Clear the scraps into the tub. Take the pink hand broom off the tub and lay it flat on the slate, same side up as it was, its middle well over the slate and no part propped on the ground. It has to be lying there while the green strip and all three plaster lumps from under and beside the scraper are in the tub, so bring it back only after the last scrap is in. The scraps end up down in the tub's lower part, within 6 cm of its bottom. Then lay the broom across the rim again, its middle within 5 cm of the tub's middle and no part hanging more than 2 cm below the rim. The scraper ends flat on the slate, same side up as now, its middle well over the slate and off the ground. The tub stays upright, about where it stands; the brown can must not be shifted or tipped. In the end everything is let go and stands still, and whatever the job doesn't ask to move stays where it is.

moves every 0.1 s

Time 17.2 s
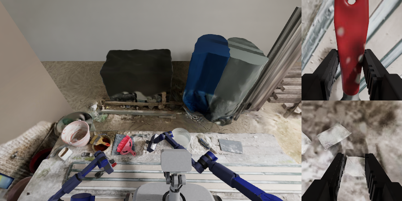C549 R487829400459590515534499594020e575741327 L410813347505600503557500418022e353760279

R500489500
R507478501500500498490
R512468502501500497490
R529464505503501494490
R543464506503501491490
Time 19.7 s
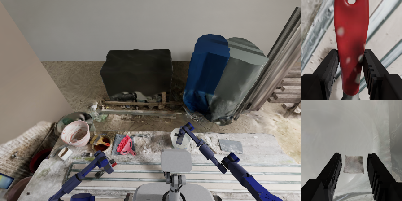C549 R563821418510594534532465588032e617755330 L410813347505600503557500418022e353760279

R499500500500500500514
hold
hold
hold
hold
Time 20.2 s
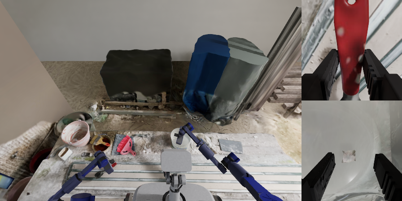C549 R563821418510594533532465588039e616755330 L410813347505600503557500418022e353760279

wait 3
R500494500
R500488500
R500473501
R501461501
R499448500
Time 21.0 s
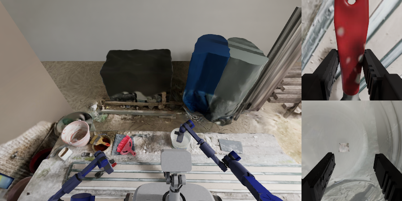C549 R563808417510594533532465588039e617752332 L410813347505600503557500418022e353760279

R497440499
R478450488501504505500
R460466477501509510500
R448486470501511512500e471516486
R445500469502511513500e468522479
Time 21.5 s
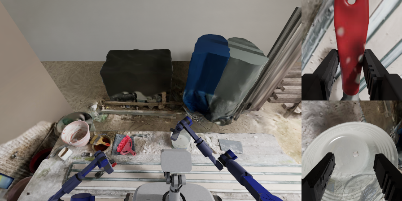C549 R545789408501594535549469581039e609751332 L410813347505600503557500418022e353760279

R442510469502511513505
R442514472502511513505
R441519475502511513500
R442523478501511512500
R442526480501510512500
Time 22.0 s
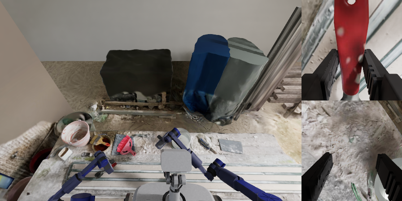C549 R514799396487590541572481567043e592760319 L410813347505600503557500418022e353760279

R443528481502511513500
R443528481502511513500e467511467
R444527481502510512500e466506468
R452523483501509511500
R460519486501507509500
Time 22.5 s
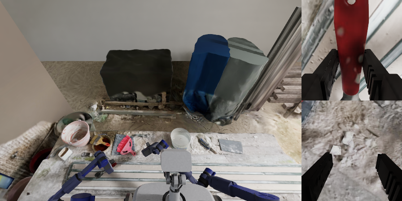C549 R486813388476584548586496550043e576764305 L410813347505600503557500418022e353760279

R474513491501505505500
R484508493500503503500
R493504497
R498501499
hold
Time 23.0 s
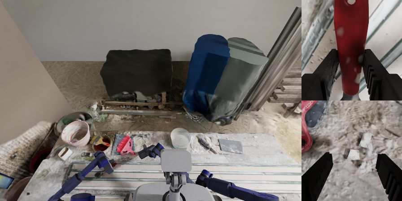C549 R480816385474583549588499547043e572763303 L410813347505600503557500418022e353760279

hold
R498504502500500500496
R496509505
R494518507
R492526509
R495521506
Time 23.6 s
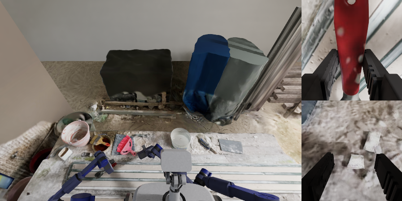C549 R478825388475583549588499547040e569760304 L410813347505600503557500418022e353760279

R499514501
R500510500
R500509500
R500507500e503498506
R500504500e504498507
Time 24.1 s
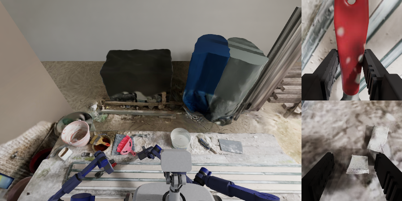C549 R477829388474583549588500547040e569759305 L410813347505600503557500418022e353760279

R500501501501500500460
R500501500501500500460
R500501500500500500474
R500500500500500500481
R501498499500500500481
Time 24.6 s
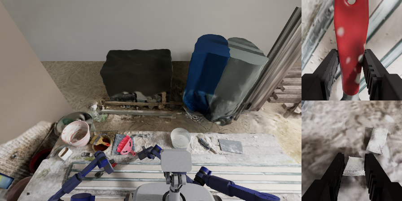C549 R477829389474583550588499547020e570759306 L410813347505600503557500418022e353760279

R501500499500500500481
hold
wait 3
R500500500500500500514
R500500500500500500514
R500500500500500500509
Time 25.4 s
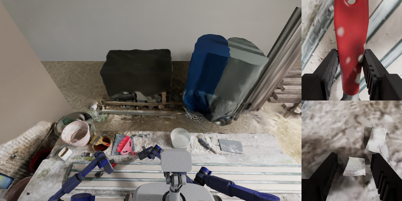C549 R477829389474583550588499547033e570759306 L410813347505600503557500418022e353760279

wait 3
R500501500
R500502500
R500501501500500500467
R500501500500500500467
R500500500500500500481
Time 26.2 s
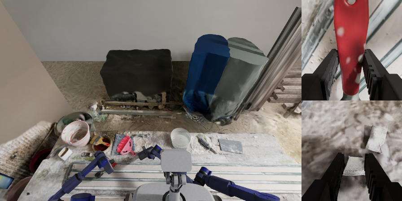C549 R477829389474583550588499547020e570759306 L410813347505600503557500418022e353760279

R500500500500500500481
R500500500500500500481
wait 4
R500495500
R500489500
R506478502499500499490
R512469503499500497490
R530467508498499494490
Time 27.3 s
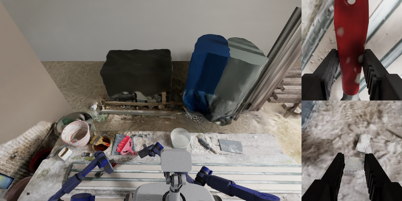C549 R482819389477585548588497548020e572760307 L410813347505600503557500418022e353760279

R544468512496497491490
R551470514496497490490
R552468515496498490490
R553468515496498489490
R552468515496498489490
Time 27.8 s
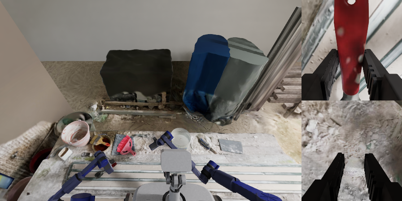C549 R509802395492591540583484553019e584758317 L410813347505600503557500418022e353760279

R554471515496498490490
R555473517496498490490
R556479519496498489490
R557481521496497489490
R558487522496498489490
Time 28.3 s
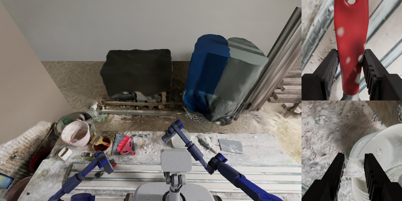C549 R539790404509594532576473559019e595752328 L410813347505600503557500418022e353760279

R559491524496498489490
R557500523495497489490
R558507524495498488490e517491511
R539530516498499493490e511506498
R520550508
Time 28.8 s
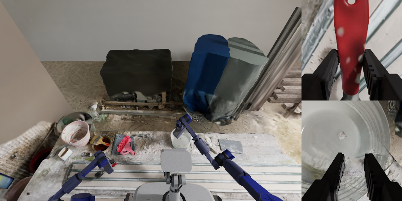C549 R565797415523594527569465564019e604749333 L410813347505600503557500418022e353760279

R509554501
R503547500
R501537500
R500529499
R500520499
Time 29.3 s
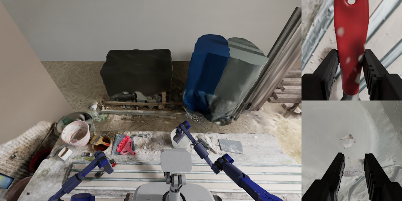C549 R567818415523594526569465564019e605755329 L410813347505600503557500418022e353760279

R500515499
R500507500500500500520
R500502500499500500520
R499500500500500500514
hold
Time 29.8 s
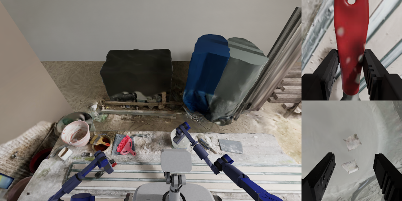C549 R567821414524594525569465564038e605755328 L410813347505600503557500418022e353760279

hold
hold
hold
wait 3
R500494500
R500489500
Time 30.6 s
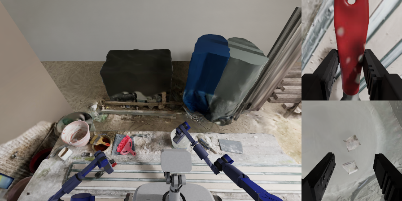C549 R566820414523594526569465564038e605755329 L410813347505600503557500418022e353760279

R500475500
R500463500
R499449501
R498441500
R477450493502501504500
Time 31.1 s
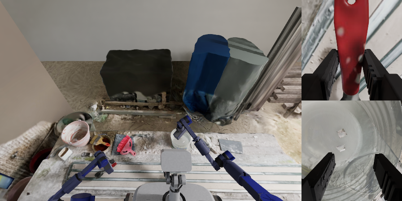C549 R564796414523594526569465563038e604750332 L410813347505600503557500418022e353760279

R457464485504503509500
R445484480506503512500
R440499478506503513500
R439509479506503512506e471519474
R438513480506503512506e470519471
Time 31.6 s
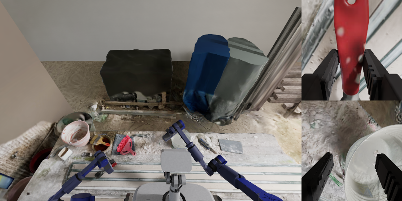C549 R534792405505593536580475555043e592755325 L410813347505600503557500418022e353760279

R440518481506503513500
R440523483506503513500
R443527486505503512500
R444529486505503512500
R443530486506503512500
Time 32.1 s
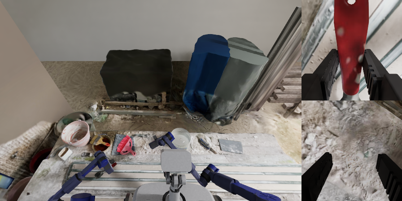C549 R503805398486587548588489546044e580762312 L410813347505600503557500418022e353760279

R445528487506503511500
R452524489505503510500
R461519491504502508500
R474513493503501505500
R485507496501500503500
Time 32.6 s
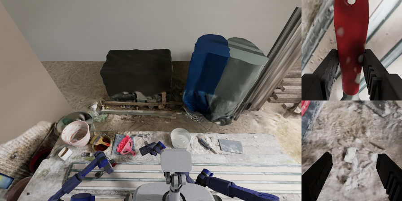C549 R482815394476580555591498542044e572762304 L410813347505600503557500418022e353760279

R493504498
R498501499
hold
hold
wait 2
R499505503
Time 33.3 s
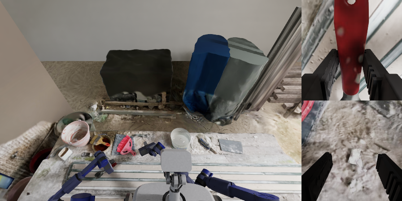C549 R481817394475580555590499543044e571762304 L410813347505600503557500418022e353760279

R498509506
R496518509501501500500
R494525512
R496520507
R499514501
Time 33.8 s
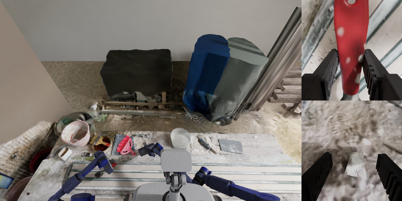C549 R479827397475579556591499542044e568758306 L410813347505600503557500418022e353760279

R500511500
R500509500e503498505
R500506500e503498506
R500504501
R500502500500500500460
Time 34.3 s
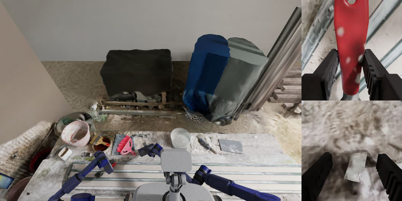C549 R479829398475579556591499542037e568756308 L410813347505600503557500418022e353760279

R500501500500500500460
R500500500500500500469
R500500500500500500483
R500500500500500500483
R500500500500500500483
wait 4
R500495500
R500490500
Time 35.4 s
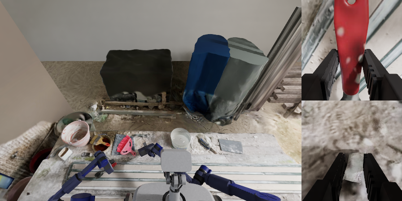C549 R479828398475579557591499542017e569757308 L410813347505600503557500418022e353760279

R506479501500499499490
R512469502499499498490
R529468505497498494490
R544468507495497490490
R551468509494497489490
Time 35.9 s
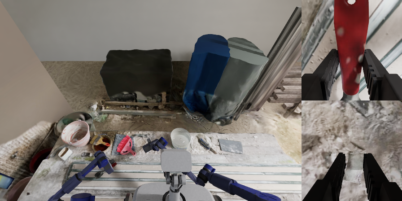C549 R493813399482584550588491546017e577759312 L410813347505600503557500418022e353760279

R551468508495497489490
R553468509495497489490
R553468509494497489490
R553471511495497489490
R555472512495497489490
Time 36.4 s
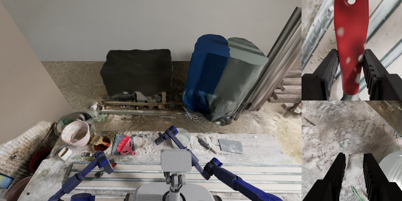C549 R522796403498592540582479553017e588756322 L410813347505600503557500418022e353760279

R557478514494497489490
R558482516494497489490
R558487517495497489490
R558492518495497489490
R558501518494497488490
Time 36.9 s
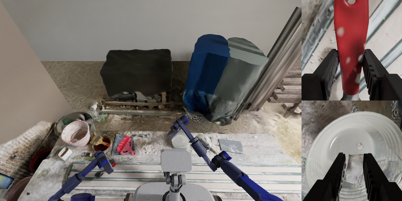C549 R553789411516594530573469561017e600750332 L410813347505600503557500418022e353760279

R558508518494496487490e516491511
R537531512496498493490e510506498
R518551506
R508553501
R502544500
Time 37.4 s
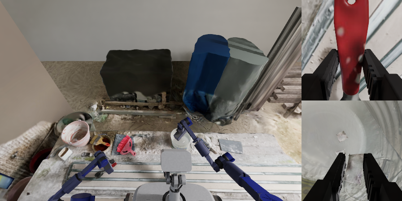C549 R567808416523594525569466564017e605753331 L410813347505600503557500418022e353760279

R500535499
R500529499
R500521500
R499515499
R500507500500500500520
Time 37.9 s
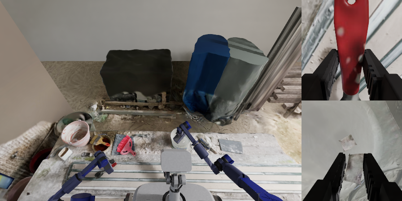C549 R567820415523594525569466564020e605755328 L410813347505600503557500418022e353760279

R500502500500500500520
R500500500501500500514
hold
hold
hold
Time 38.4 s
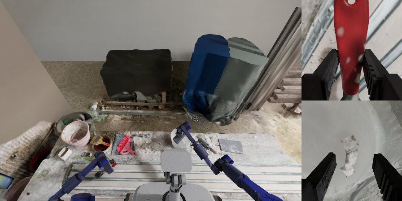C549 R567821415523594526569466564036e605756328 L410813347505600503557500418022e353760279

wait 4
R500495500
R500490500
R500478500
R500468500
R500455500
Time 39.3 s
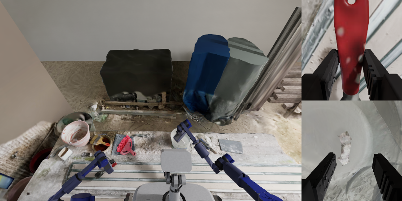C549 R567810415523594526569465564036e606755329 L410813347505600503557500418022e353760279

R500446500
R493449487501502504540
R487454474502503508540
R482475459504505513532
R477492449505508518516
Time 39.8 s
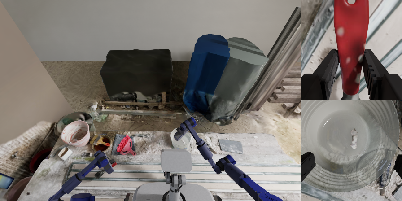C549 R560788402510595530578473557080e608758326 L410813347505600503557500418022e353760279

R476502444504507518500e501545456
R476502445505507517500e498542452
R475507445505508519500
R475511447505508520500
R484532462503505512500
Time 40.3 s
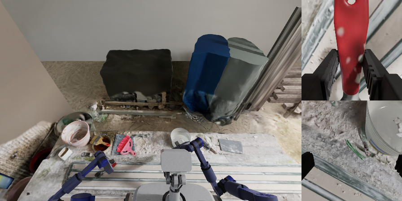C549 R546792375483590540590497544081e609779301 L410813347505600503557500418022e353760279

R492549478501501505500
R498546491
R501538498
R501526500
R501516500
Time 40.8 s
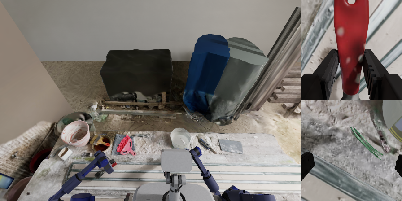C549 R545811371481589541590500543081e615785287 L410813347505600503557500418022e353760279

R500507500
hold
hold
hold
R500504502
R500507505501499500500
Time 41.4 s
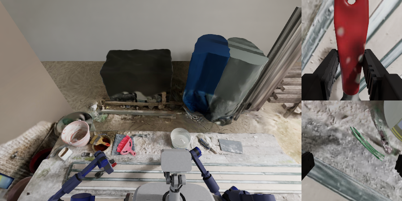C549 R545813372481589541590499543081e616785287 L410813347505600503557500418022e353760279

R500515510503497501500
R500522513504496502500
R500526513503497502500
R499526512502498501500
R498518508
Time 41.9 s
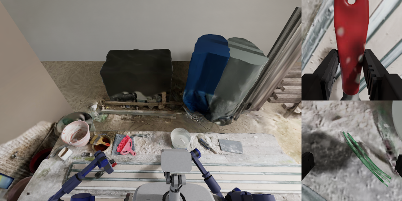C549 R545825378477586545588499548081e619786285 L410813347505600503557500418022e353760279

R498511504
R499509502
R500509500
R500507500
R500505500
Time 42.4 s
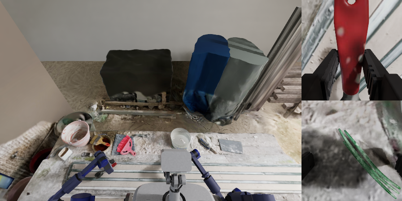C549 R544829379476586545588499548081e619786284 L410813347505600503557500418022e353760279

R502502494497499498486
R504500489493499496486
R502500489492500495478
R500500490493500496483
R499500490493500496477
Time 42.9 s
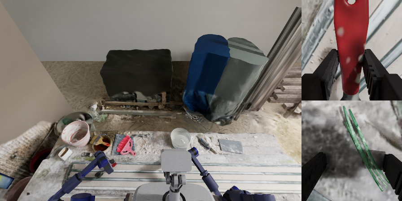C549 R545830374482592534587499549051e616785288 L410813347505600503557500418022e353760279

R497501491492500495482
R495500492492500495476
R494500494492500496482
R496501497496500498492
R498502499
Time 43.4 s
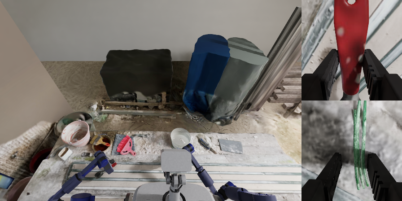C549 R543830371488597523587499549025e609782293 L410813347505600503557500418022e353760279

R500502500500500500475
R500500500500500500475
R500500500500500500488
R500500500500500500491
R500500500500500500491
R500500500500500500491
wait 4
R501494498
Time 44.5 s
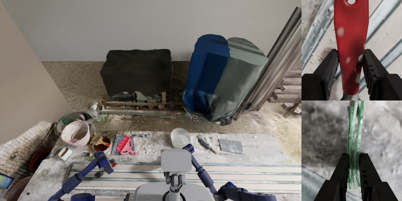C549 R543830371488597523587499549010e609782293 L410813347505600503557500418022e353760279

R501489496
R502476492
R503464489
R503451492
R502440496
